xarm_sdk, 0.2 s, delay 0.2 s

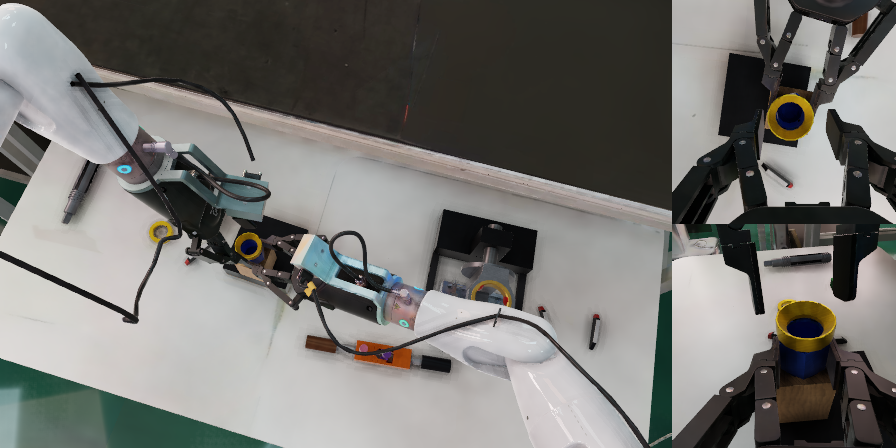R 456 179 121, 22 91 -34, 97 -23 0, 35. L 455 191 169, -1 -33 -94, -100 -4 2, 51. Camera 232 5 931, 34 7 -94, 20 -98 0
right.set_servo_cartesian([455.5, 179.1, 120.6, 179.8, -69.9, 76.7])
right.set_gripper_position(312)
left.set_servo_cartesian([455.5, 190.9, 169.3, 178.8, -19.3, -87.1])
left.set_gripper_position(457)

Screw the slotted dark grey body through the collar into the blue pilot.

right.set_servo_cartesian([455.5, 179.1, 120.6, 179.6, -70.0, 77.0])
right.set_gripper_position(0)
left.set_servo_cartesian([458.2, 229.2, 183.1, 183.6, -20.2, -95.4])
left.set_gripper_position(467)
